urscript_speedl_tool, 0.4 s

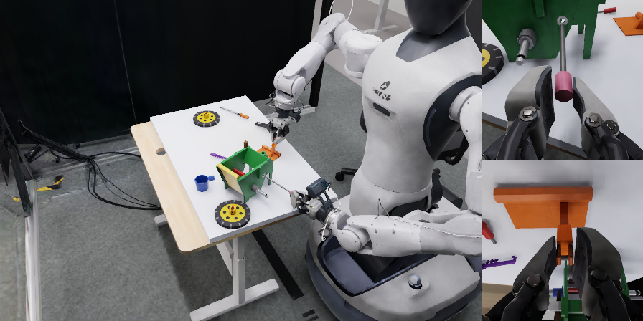R 138 904 1237, -17 97 -19, 74 0 -67, 13. L 179 898 926, -70 -1 71, 71 1 70, 14. Camera 971, 0 63 78, 100 0 0

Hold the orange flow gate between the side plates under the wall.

speedl(in_tool([-0.007, -0.006, -0.035, 0.02, 0.01, -0.03]), a=5) # right
rq_move(255) # right
speedl(in_tool([0.000, 0.000, 0.000, 0.00, 0.00, 0.00]), a=5) # left
rq_move(255) # left
